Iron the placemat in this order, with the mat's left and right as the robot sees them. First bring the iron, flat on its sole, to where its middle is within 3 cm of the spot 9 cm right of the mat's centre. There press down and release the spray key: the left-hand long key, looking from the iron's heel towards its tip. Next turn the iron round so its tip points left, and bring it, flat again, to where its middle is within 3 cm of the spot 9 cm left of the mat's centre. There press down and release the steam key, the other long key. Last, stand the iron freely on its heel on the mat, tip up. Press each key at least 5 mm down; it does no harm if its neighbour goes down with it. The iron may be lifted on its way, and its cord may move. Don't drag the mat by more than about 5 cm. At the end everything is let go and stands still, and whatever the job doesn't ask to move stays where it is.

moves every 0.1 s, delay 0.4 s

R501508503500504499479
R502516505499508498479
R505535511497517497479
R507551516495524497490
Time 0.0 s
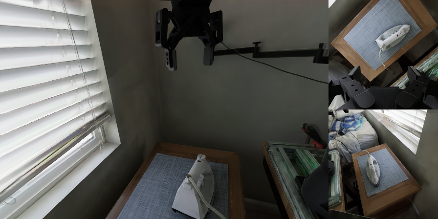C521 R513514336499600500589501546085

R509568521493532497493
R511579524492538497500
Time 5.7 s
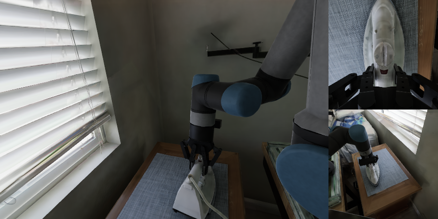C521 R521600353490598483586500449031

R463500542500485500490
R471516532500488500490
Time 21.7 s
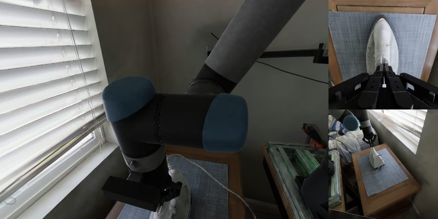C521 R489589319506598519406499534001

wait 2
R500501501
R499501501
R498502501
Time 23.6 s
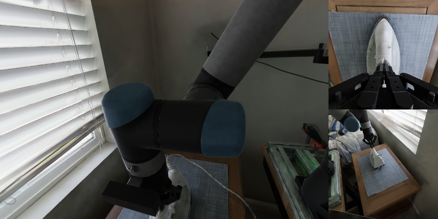C521 R489591319507598519406500534001

R498502501
R499503501
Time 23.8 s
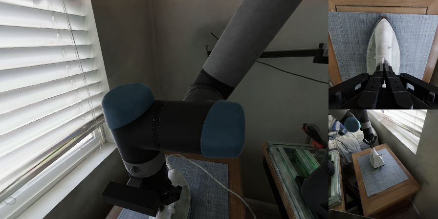C521 R489592319507598519406500534001

R499503501
R499503501
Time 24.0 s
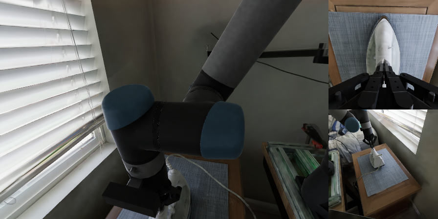C521 R489592319507598519406500534001

R500500500
hold
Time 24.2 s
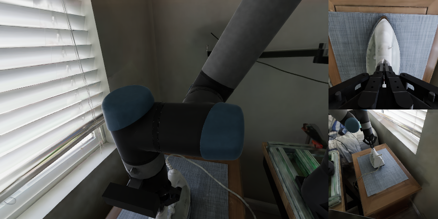C521 R489593319507598519406500534001

R501499500
R501498500
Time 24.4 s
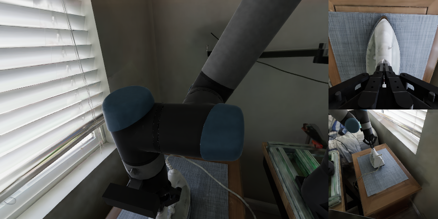C521 R489593319506598519406500534001

hold
hold
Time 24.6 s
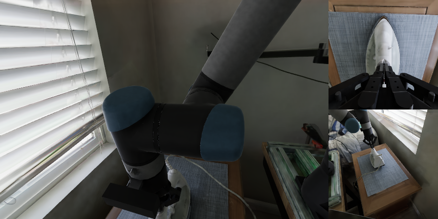C521 R489593319506598519406499534001

R500490500500500499514
R500481499
R500479498502500499540
R500479496504500498540
R500486495506500498540
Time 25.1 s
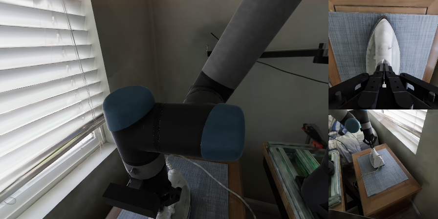C521 R489593319506598519406500534001

R499492494508500498540
R498510495508500498530
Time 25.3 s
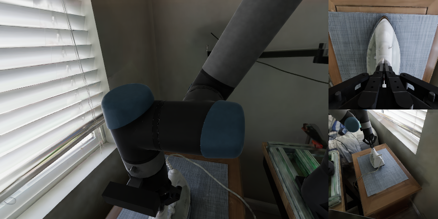C521 R489591319507598519406500534008

R498525496507500499518
R498542497505500499506
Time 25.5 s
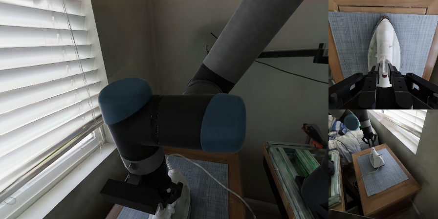C521 R490589318508598520406501534023

R498553498503500500500
R499552499
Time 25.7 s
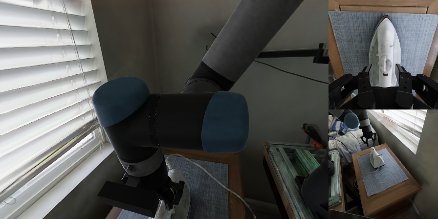C521 R490588318509597523406501534048

R499547500
R499533500
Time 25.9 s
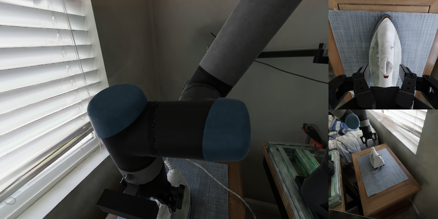C521 R490590317510596526406501534058

R499520500
R499511500
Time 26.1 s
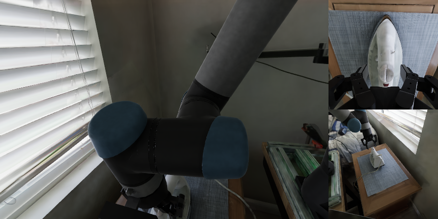C521 R490596317510596527406501534060

R499505500
R499502501
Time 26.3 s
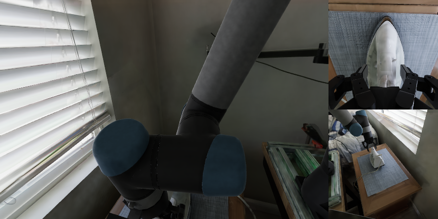C521 R490601317510596527406501534059

hold
hold
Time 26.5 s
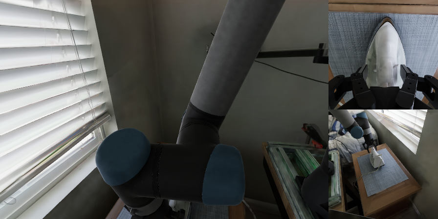C521 R490606317510596527406501534059

hold
hold
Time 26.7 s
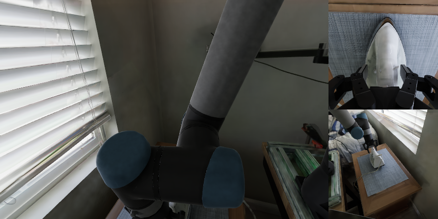C521 R490606317510596527406501534059

R500500500500500500460
R500500500500500500460
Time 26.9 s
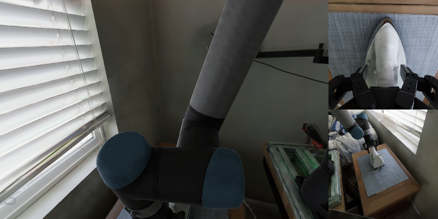C521 R489607317510596528406500534059

R500500500500500500460
hold
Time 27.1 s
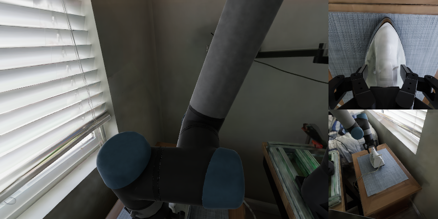C521 R489607317510596528406500534059

R500500500500500500460
R500498499500500500464
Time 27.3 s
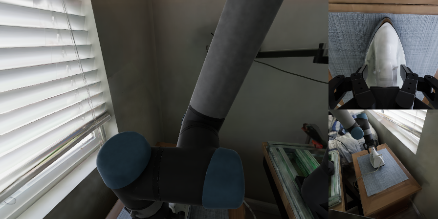C521 R489606317510596528406500534059

R500498499500500500464
R500498499500500500464
